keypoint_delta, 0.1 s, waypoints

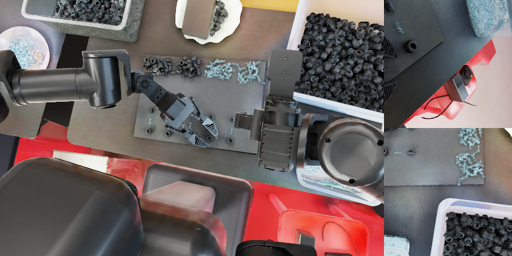R 61 670 80, 2 98 20, 99 1 -13, 94. L -88 822 56, 62 56 -55, -66 -1 -75, 26. Camera 850, -16 98 10, 99 16 0

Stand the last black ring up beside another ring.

R500500500499500500499500500 L500480500498501496504501503
